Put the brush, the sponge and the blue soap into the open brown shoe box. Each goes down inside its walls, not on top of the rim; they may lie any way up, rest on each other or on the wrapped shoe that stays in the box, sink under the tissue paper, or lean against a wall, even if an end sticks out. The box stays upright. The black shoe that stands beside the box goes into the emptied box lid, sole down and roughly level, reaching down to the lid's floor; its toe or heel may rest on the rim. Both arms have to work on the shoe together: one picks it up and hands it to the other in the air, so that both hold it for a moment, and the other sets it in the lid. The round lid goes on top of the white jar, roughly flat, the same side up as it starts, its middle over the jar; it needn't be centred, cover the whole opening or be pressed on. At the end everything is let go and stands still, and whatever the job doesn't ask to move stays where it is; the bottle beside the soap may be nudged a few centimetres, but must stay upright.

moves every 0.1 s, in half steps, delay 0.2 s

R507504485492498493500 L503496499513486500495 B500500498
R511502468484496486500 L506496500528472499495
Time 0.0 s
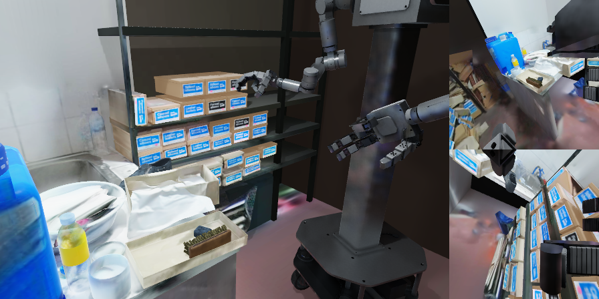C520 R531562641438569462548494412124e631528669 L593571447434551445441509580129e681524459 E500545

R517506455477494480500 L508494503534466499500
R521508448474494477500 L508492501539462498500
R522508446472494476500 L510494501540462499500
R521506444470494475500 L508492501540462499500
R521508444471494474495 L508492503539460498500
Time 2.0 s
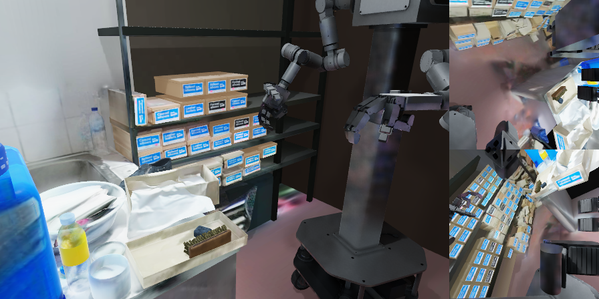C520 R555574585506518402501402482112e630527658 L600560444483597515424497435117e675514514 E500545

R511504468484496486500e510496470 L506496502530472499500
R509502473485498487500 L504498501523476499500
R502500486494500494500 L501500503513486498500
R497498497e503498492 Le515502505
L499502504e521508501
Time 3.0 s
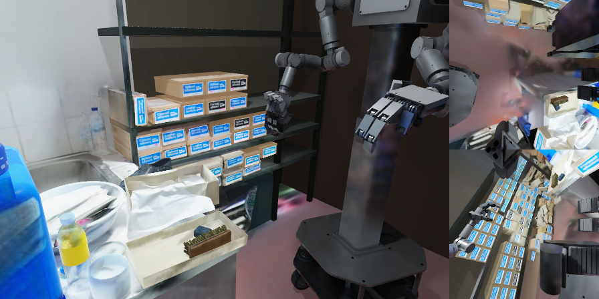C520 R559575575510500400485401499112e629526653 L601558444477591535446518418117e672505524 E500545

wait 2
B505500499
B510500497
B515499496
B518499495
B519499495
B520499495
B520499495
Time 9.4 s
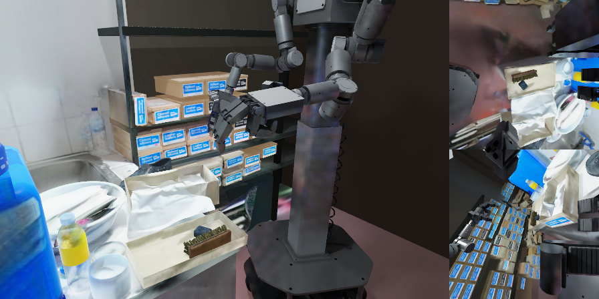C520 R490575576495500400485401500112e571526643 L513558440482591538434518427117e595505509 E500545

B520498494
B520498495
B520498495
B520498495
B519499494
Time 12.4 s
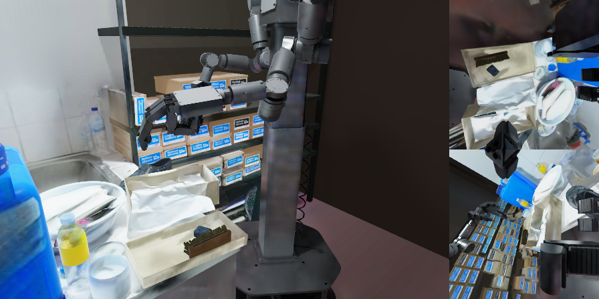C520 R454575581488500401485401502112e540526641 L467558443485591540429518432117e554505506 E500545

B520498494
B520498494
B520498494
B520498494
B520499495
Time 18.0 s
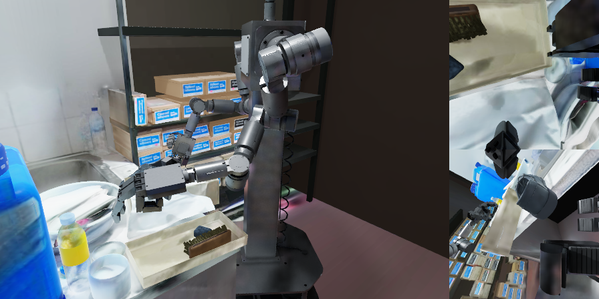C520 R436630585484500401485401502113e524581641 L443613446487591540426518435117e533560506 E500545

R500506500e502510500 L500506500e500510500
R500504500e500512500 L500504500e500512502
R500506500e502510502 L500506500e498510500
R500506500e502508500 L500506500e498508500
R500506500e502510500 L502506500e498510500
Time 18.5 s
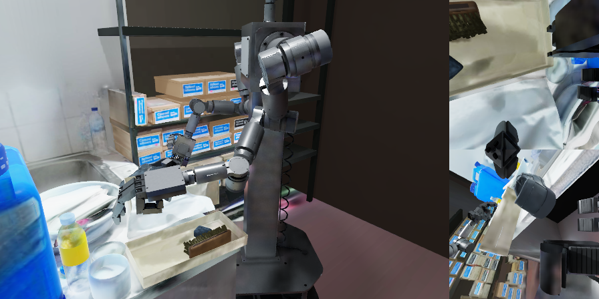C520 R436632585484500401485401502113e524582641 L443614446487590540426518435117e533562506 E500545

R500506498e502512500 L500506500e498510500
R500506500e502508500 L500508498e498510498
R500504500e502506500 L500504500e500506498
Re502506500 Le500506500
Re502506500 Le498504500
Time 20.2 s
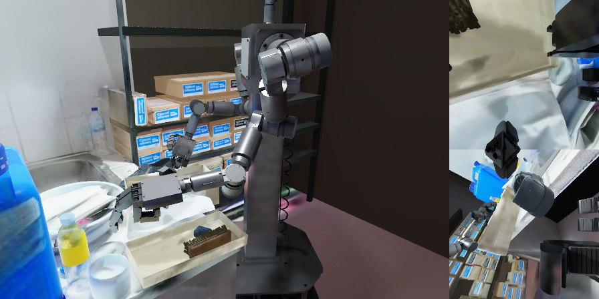C520 R436633585484501401485401502113e524583641 L440622445488591541426519435117e532565502 E500545

L476530493
L488514497
L496502500
hold
hold
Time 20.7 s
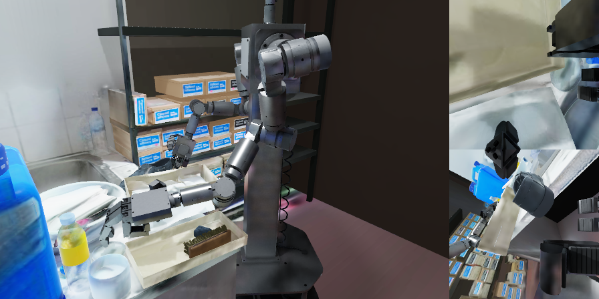C520 R436633585484501401485401502113e524583641 L434631444489591541426520436117e530571495 E500545

hold
L500516498
L498532498498500498500
L498530500
L498524500
L500512498e507508488
Le508506494
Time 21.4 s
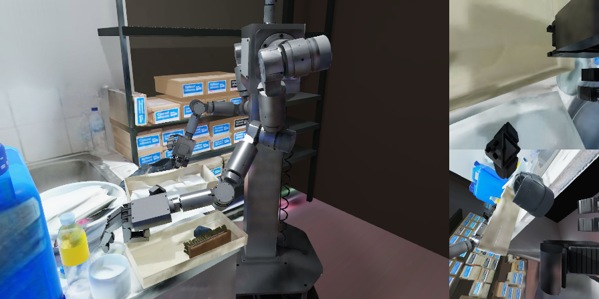C520 R436633585484501401485401502113e524583641 L433636443489591540426519436117e529572493 E500545

L507504520502506502500
L512504541502510504500
L527504546502510504500
L541504546502510504500
L550504539502510504500
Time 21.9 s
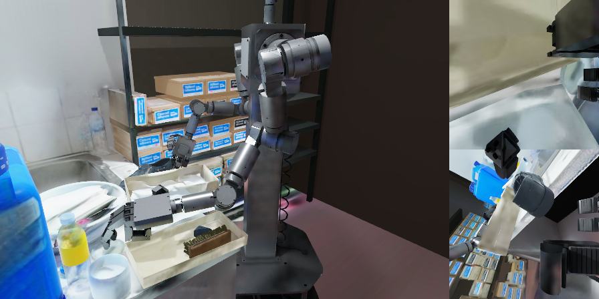C520 R436633585484501401485401502113e524583641 L435637448489591541423517439119e532573492 E500545

L556504531502510504500
L559504525502510504500e558506497
L559504521504508502500e561506491
L547504515
L535504512
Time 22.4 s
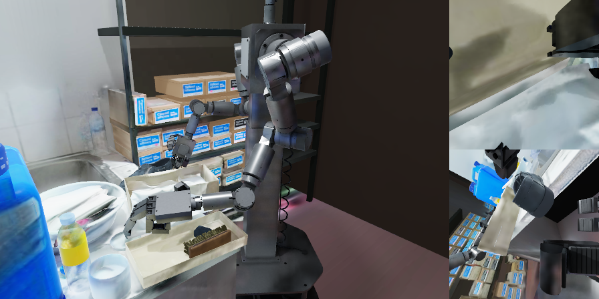C520 R436633585484501401485401502113e524583641 L449637458489589544417516447119e543572495 E500545

L518502507
L506502502
L484486491492498498500
L469470482486494495500
L446472463475486489500
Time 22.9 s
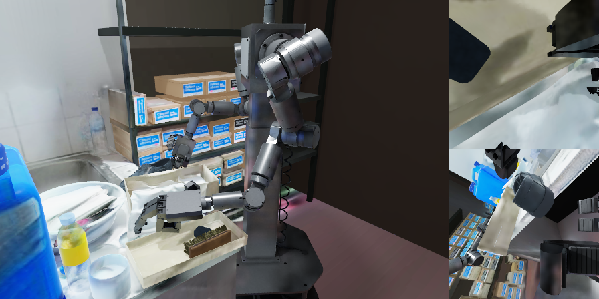C520 R436633585484501401485401502113e524583641 L454637459490590543416516448118e548571496 E500545

L427480446463480482500e452480525
L425490448467480482488e451488511
L433502452473482484488
L450504461482488491496
L466504472490492497495
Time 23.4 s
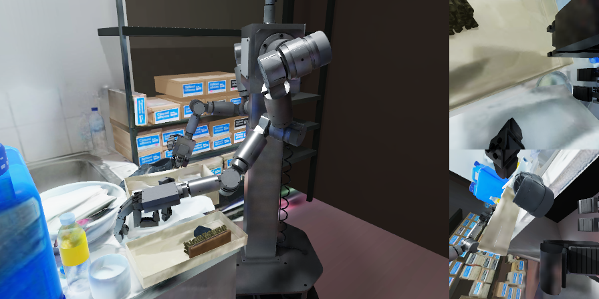C520 R436633585484501401485401502113e524583641 L439633447499599515427509433104e539567501 E500545

L483504485494496498505e493508488
L494498498e509510490
hold
hold
hold
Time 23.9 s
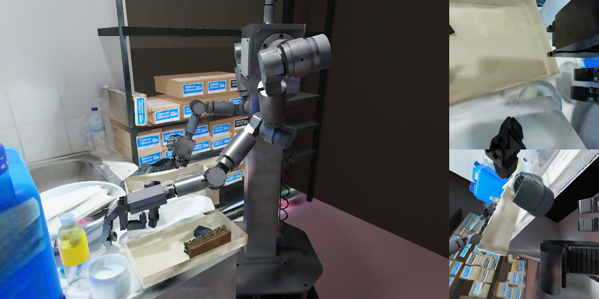C520 R436633585484501401485401502113e524583641 L432633442502600508431507428098e531567500 E500545

hold
L500508502498492500500
L500516502494484498500
L498522506498488500500
L496526506e497508490
L498520500500498500495e509516484
L500512498500498500495
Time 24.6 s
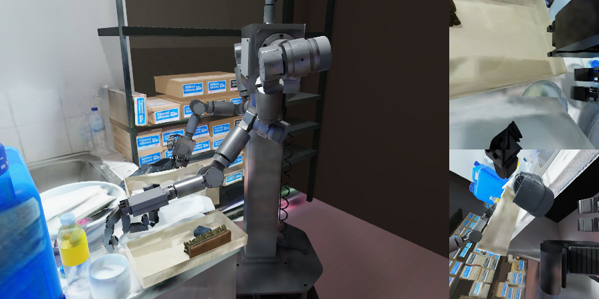C520 R436633585484501401485401502113e524583641 L432637443502600505436505423098e526563502 E500545

L498508498500500500492
L496508498500500500493
L498506498500500500496
L500504498502500500494e513510491
L502504498500500500496e517512491
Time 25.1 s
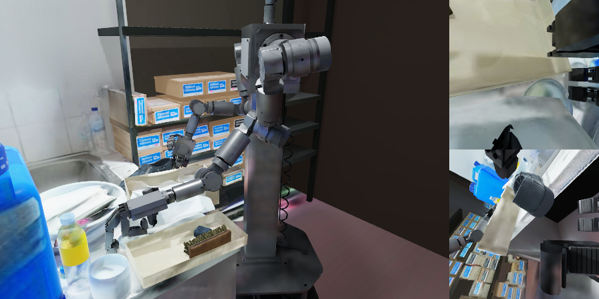C520 R436633585484501401485401502113e524583641 L431639442501600505437505423085e527566500 E500545

L504504498
L502504500500500498508
L502504500500500498506
hold
L502504500
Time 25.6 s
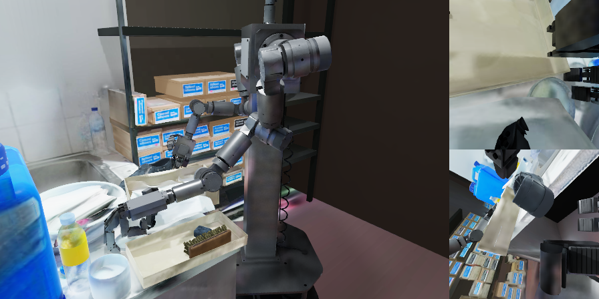C520 R436633585484501401485401502113e524583641 L431639442500600505437504423074e529567499 E500545

L502504500
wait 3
L504484502502500498496
L506462504
L506456496500498498496
L505454486
L507454474e537516488
L512454465498496498500e541524478
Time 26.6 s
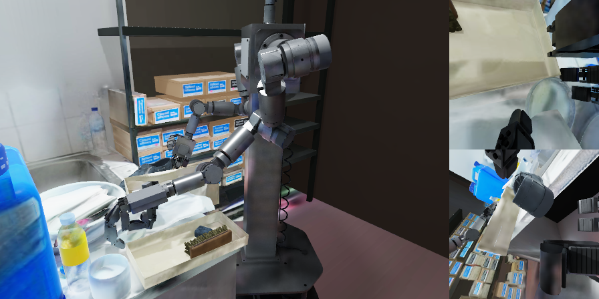C520 R436633585484501401485401502113e524583641 L432632441502600507437507422069e532566500 E500545

L515448441498490498500
L518444421500486500500
L521448405498484500500
L522452397498482500500
L516462399498484500500
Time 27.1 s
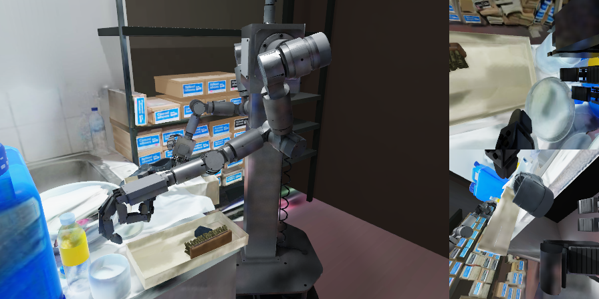C520 R436633585484501401485401502113e524583641 L436618426502600507444507417069e541573491 E500545

L510472400498486500500
L497492410498492500500
L485512417500496500500e480518419
L477528443500498500504
L474538466
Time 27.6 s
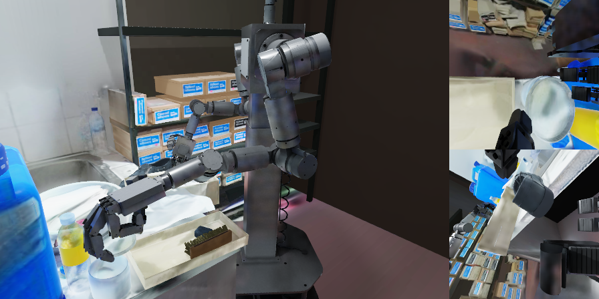C520 R436633585484501401485401502113e524583641 L438611400501600506454506411069e543583468 E500545

L477532485500500500513
L482524493500500500513
L492512498500500500507
hold
hold
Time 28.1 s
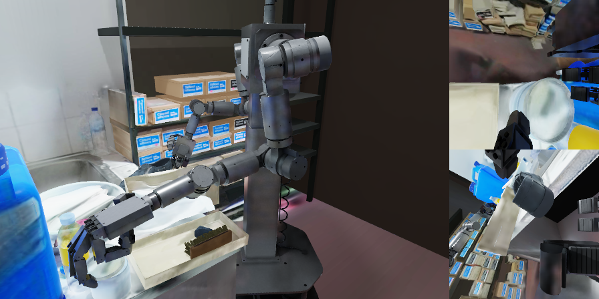C520 R436633585484501401485401502113e524583641 L433619393501600507455507411074e535583466 E500545

hold
hold
L500500500500500500515
L500500500500500500515
L500498500500500500513
L500498500500500500510
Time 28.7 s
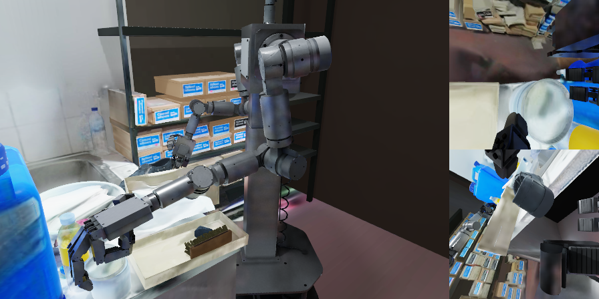C520 R436633585484501401485401502113e524583641 L433619393501600507455507411083e535583466 E500545

L509482511502500502500
L517464521504500504500
L524452543507502512500
L531444562511502519500
L521468585513504519500
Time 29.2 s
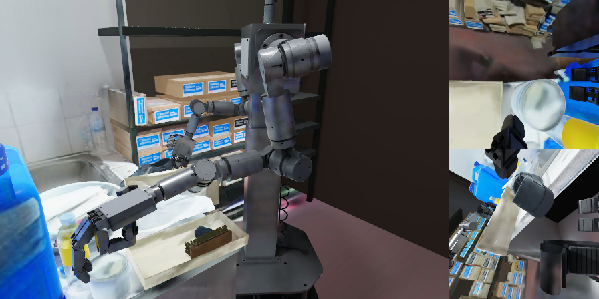C520 R436633585484501401485401502113e524583641 L435612397498600508455506411091e539583466 E500545

L510492603515506519500
L492522610517506521513
L478546609519508523513
L455558594521508525518
L436564574522506527514
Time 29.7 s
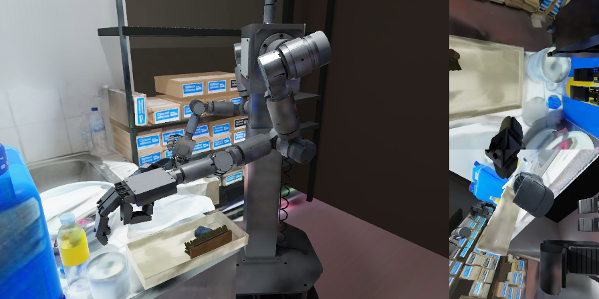C520 R436633585484501401485401502113e524583641 L437610422480595522449509415099e544576487 E500545

L423558542521506525509
L419550509515506521505
L424540490509504515500e412508455
L431530480506502508500e408496459
L447518481
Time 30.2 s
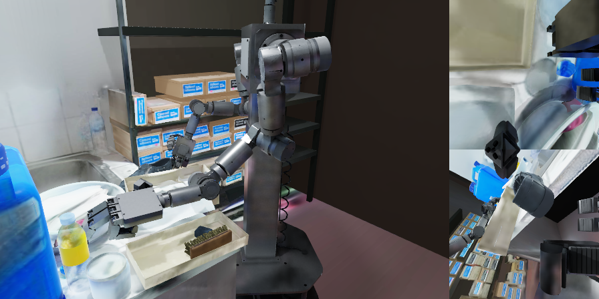C520 R436633585484501401485401502113e524583641 L420627435463584540441512420117e528574489 E500545

L461510482
L480506491
L494500498e486494499
Le490494503
hold
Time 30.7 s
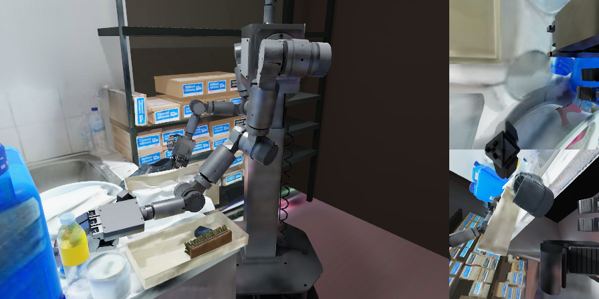C520 R436633585484501401485401502113e524583641 L409631431461583541440512421118e514573481 E500545

hold
hold
L502516502
L502534506498500500500
L498532502
L496526496e467494480
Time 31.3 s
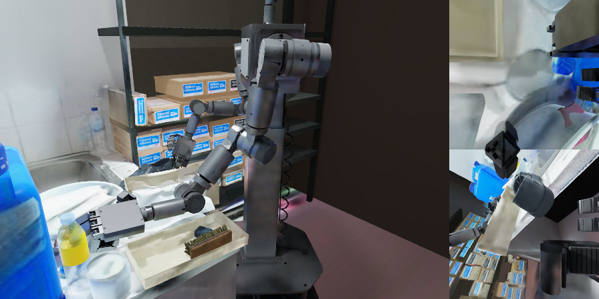C520 R436633585484501401485401502113e524583641 L409633432461583541440511421118e512572480 E500545

L498514496e474492491
hold
L519498511500504496500
L539496522500508492500
L552502531499510490500
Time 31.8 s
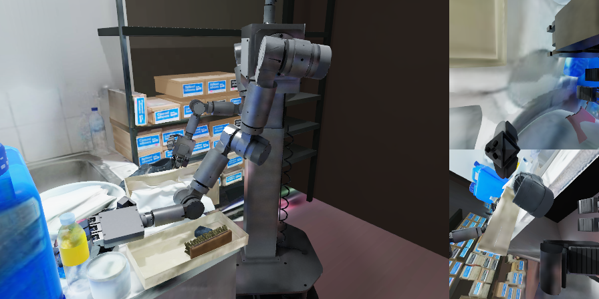C520 R436633585484501401485401502113e524583641 L409637432461583541440511421120e509572477 E500545

L558502533497512490500
L560502533499514490500
L560502533499514488500
L547504527496508492500
L535506522
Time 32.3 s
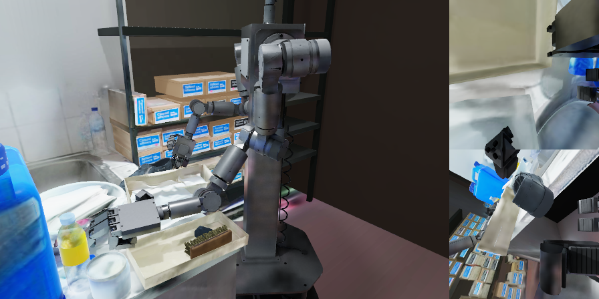C520 R436633585484501401485401502113e524583641 L423636440473586544433515428120e523574487 E500545

L517502513
L504502504
L495488490504500500500
L489474477506502500500
L484476469510510505500
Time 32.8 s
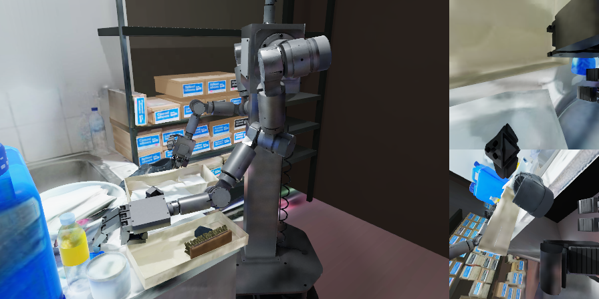C520 R436633585484501401485401502113e524583641 L428635443475586544431516429120e529574490 E500545

L478478465514514507500
L478488467510512505500
L479498475506508502500
L489500487
L496500496
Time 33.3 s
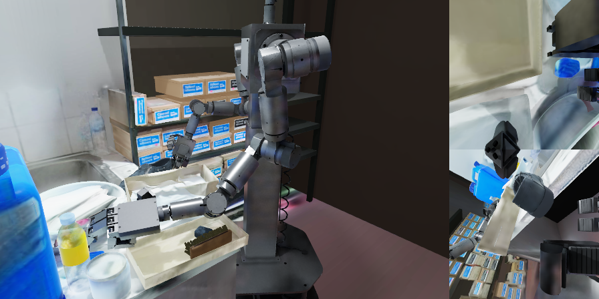C520 R436633585484501401485401502113e524583641 L424630436476580555425521437120e531579479 E500545

L500502500
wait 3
L500506506504496498500
L497512510508492494500
L498518508506496496500
L498522504
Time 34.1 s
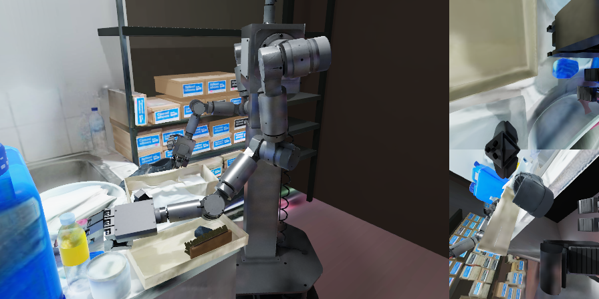C520 R436633585484501401485401502113e524583641 L423631435476579557426523437120e530580477 E500545

L498514502
L500504500
L517504513494500498500
L534506528490502495500
L544506537490504495500
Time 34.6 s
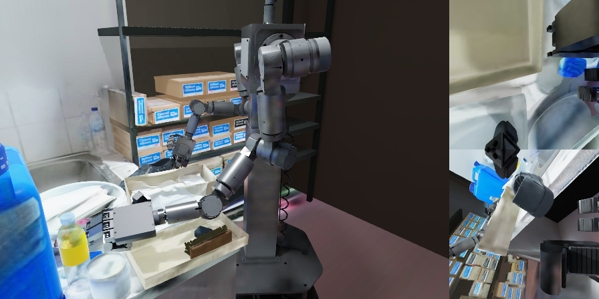C520 R436633585484501401485401502113e524583641 L422633437476578557426524437120e529579479 E500545

L548508539488506495500
L550508541488506495500
L548506541490504495500
L538504532
L529504524
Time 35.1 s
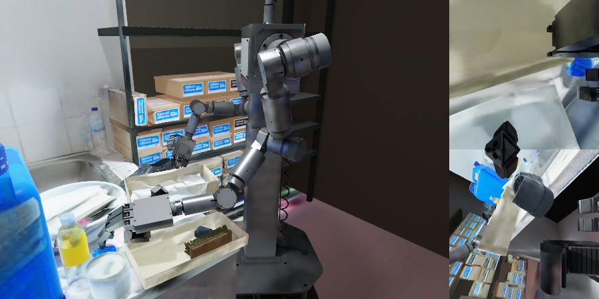C520 R436633585484501401485401502113e524583641 L434634446482585549425520437120e537576488 E500545

L515504513
L504502502
L493488486494500498500
L485474473486498495500
L470476458478494491491
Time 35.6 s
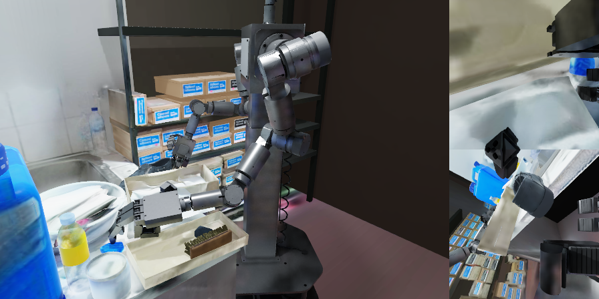C520 R436633585484501401485401502113e524583641 L438634450483586548424520437120e540574492 E500545

L455480447473492488491
L445488445467492488479
L439498444465492486476
L439502448471492488506
L441504453474492491500
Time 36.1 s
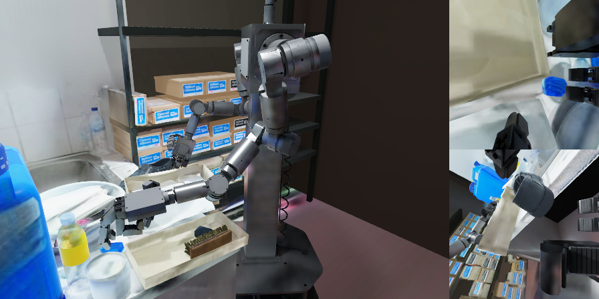C520 R436633585484501401485401502113e524583641 L428630437491597522430510429081e532572492 E500545

L454504467484494495500
L467502480492498498500e469498482
L483502489e489502489
L496502498
hold
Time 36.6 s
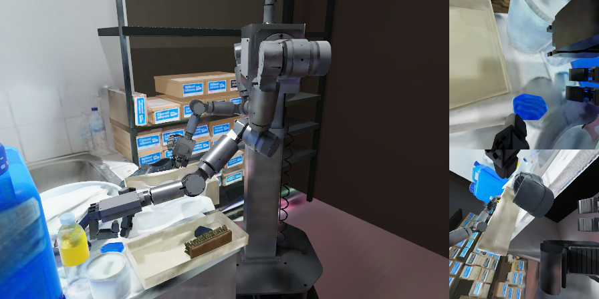C520 R436633585484501401485401502113e524583641 L416631428497600505434502425083e517570489 E500545

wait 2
L508508502502508504500
L516516505506518506500
L518528503504514502500
L512536499500508500500
L500528498500504502488
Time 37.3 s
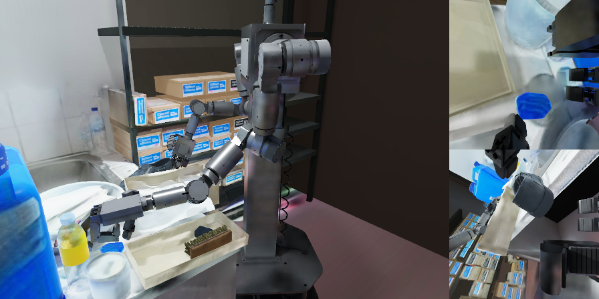C520 R436633585484501401485401502113e524583641 L418634428495600508429502430083e521574485 E500545

L492516496500500500488
L492508498500500500491
L494506498500500500489
L496504500500500500493
L498502500500500500490
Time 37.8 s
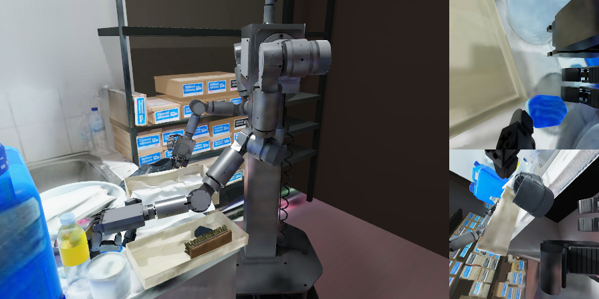C520 R436633585484501401485401502113e524583641 L418639428495600508427502432060e520576481 E500545

hold
L500502500500500500505
L500502500500500500505
L500502500500500500505
L502502500500500500505
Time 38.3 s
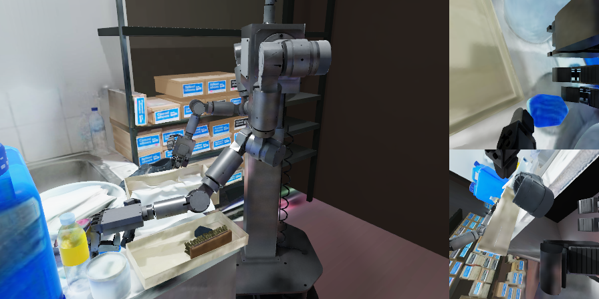C520 R436633585484501401485401502113e524583641 L417639428494600508427501432051e520575481 E500545

L500500498500500500505
L498500500500500500505
hold
L506478500
L508456498
L512444505500500500487
L513434511500500498487
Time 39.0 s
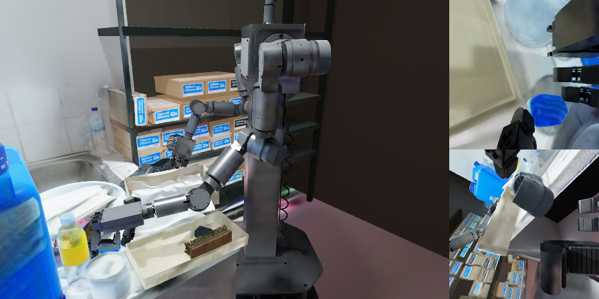C520 R436633585484501401485401502113e524583641 L418636427495600508427502432051e522576481 E500545

L517430519498508498505
L519430525496514498500
L522434541494522498500
L527438556494530498500
L532452580494542498500
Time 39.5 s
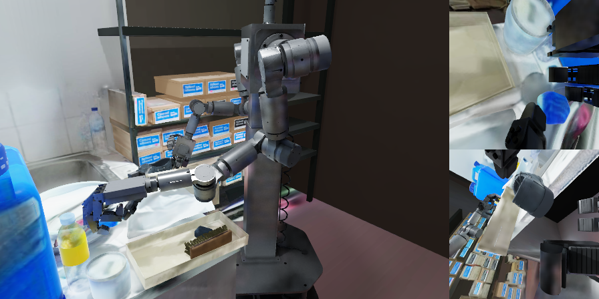C520 R436633585484501401485401502113e524583641 L422617434495599510422502437032e535578483 E500545

L534466600494548498500
L536484612496550498500e529504488
L534498614496552498500e519504485
L534506616496548498500
L536514614498544498500
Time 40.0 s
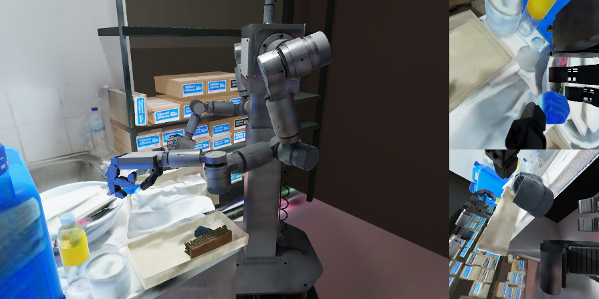C520 R436633585484501401485401502113e524583641 L430606459500600507403502474032e546580478 E500545

L534524606500534498500
L533532596498524498500
L531544582500512498500
L528552566
L523550545502498500511
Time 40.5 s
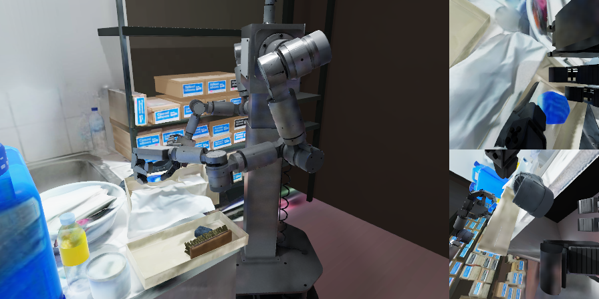C520 R436633585484501401485401502113e524583641 L439612487503600504400503507032e552580477 E500545

L519544527502498500512
L513534517502500498510
L508528508502500498513
L504514504500500500514
L502502502500500500517
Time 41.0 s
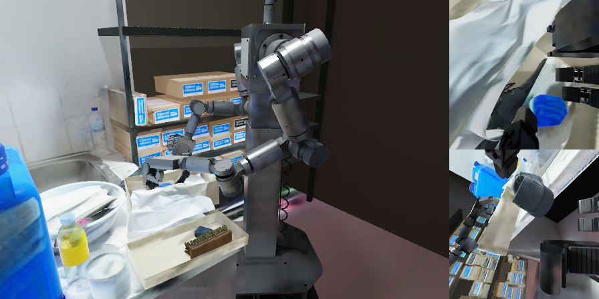C520 R436633585484501401485401502113e524583641 L444624496504600504400503507050e557577483 E500545

L500500500500500500518
L500498500500500500514
L500500500500500500506
hold
hold
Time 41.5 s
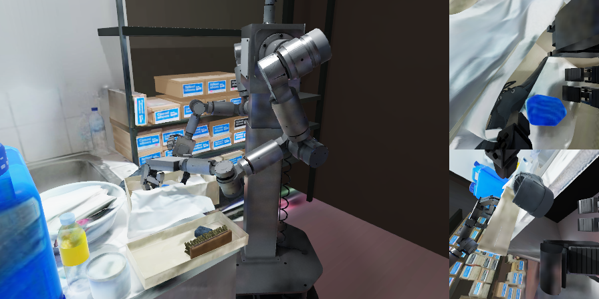C520 R436633585484501401485401502113e524583641 L444625497503600504400503507072e557577483 E500545

hold
L498478500
L498458500
L501444488
L505432478
L523442451496504500500
L536456428494508500500
